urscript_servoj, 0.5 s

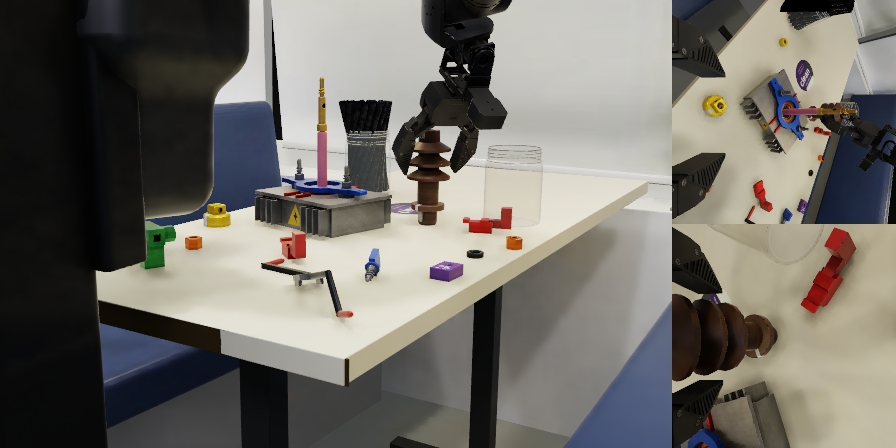R joints -103 -29 115 -73 88 -45 -11, 596 -80 94, 31 40 -86, -79 61 1, 93. L joints -60 126 -78 -136 68 4 -36, 311 299 204, 47 -63 -61, -80 -59 -1, 84. Camera -680 -699 297, 83 53 -21, 54 -84 0
servoj([-1.7975, -0.5100, 2.0006, -1.2788, 1.5339, -0.7895, -0.1994]) # right
rq_move(35) # right
servoj([-1.0428, 2.2074, -1.3665, -2.3820, 1.1856, 0.0617, -0.6331]) # left
rq_move(57) # left

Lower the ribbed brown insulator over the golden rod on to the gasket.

servoj([-1.7861, -0.4943, 2.0043, -1.2612, 1.5367, -0.7882, -0.2013]) # right
rq_move(103) # right
rq_move(53) # left
